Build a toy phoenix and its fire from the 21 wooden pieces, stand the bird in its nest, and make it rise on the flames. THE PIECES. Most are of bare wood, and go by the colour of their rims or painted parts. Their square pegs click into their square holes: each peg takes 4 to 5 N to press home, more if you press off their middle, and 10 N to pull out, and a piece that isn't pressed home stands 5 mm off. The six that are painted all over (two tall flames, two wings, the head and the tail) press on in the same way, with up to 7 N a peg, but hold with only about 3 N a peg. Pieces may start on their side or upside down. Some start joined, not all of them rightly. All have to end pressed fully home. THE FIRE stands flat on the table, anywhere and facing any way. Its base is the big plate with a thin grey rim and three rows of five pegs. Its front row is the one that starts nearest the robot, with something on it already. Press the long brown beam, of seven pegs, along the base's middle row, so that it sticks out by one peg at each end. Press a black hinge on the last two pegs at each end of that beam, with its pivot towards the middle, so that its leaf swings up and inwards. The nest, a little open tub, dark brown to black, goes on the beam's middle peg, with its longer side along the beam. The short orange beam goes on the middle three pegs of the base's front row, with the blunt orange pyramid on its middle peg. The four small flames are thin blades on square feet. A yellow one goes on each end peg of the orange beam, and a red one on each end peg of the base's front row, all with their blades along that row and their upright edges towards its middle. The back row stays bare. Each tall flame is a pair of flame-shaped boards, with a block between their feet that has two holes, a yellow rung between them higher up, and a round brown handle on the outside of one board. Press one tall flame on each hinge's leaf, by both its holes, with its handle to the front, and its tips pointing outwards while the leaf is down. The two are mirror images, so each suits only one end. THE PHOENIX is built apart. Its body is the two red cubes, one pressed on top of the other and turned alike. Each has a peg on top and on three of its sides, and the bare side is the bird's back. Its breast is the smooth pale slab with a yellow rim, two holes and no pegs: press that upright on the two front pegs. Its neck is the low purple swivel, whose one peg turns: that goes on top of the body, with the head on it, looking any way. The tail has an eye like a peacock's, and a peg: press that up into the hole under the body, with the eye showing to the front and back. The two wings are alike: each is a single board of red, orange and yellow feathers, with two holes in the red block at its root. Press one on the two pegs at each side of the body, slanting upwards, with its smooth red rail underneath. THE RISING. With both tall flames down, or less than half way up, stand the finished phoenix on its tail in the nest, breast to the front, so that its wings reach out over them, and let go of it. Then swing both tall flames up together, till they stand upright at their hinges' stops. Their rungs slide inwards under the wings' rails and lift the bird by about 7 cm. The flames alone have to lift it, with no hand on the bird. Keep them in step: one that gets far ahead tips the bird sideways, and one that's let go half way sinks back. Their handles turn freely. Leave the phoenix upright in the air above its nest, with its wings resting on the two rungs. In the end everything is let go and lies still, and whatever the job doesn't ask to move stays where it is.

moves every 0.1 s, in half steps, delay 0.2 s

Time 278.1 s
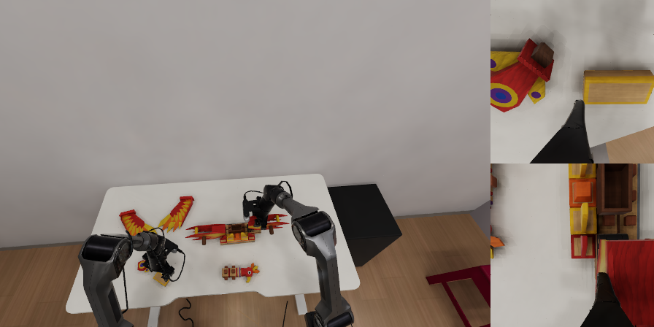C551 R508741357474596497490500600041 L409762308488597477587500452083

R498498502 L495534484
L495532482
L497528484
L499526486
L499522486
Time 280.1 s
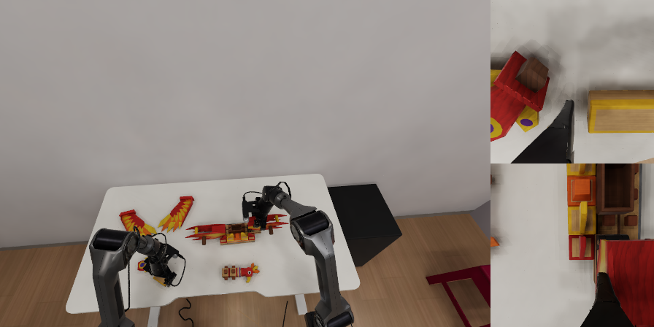C551 R508744357475597497489500599041 L409770306488597478587500452083

hold
hold
hold
R500512502 L500500500500500500460
R502524504 L500500500498500500460
R502522504 L500500500500500500460
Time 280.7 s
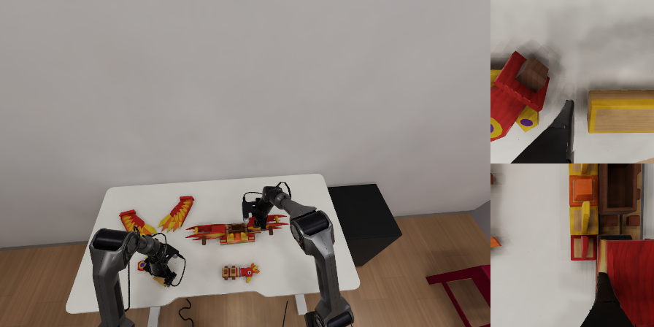C551 R507744357475597497489500599041 L409770306488597478587500452069

R504524502 L500498500500500500460
R502522502 L500498500498500500460
R502522502 L500498500500500500460
R502520502
R502514502
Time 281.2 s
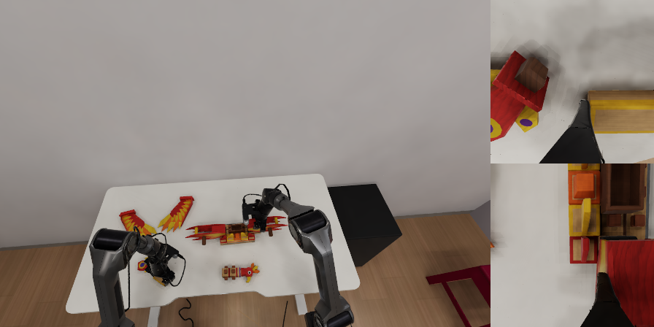C551 R507749357475597497489500599041 L408770306488597478587500452063

R502506502
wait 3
R502502500
R502506500
R500510500
R500514500
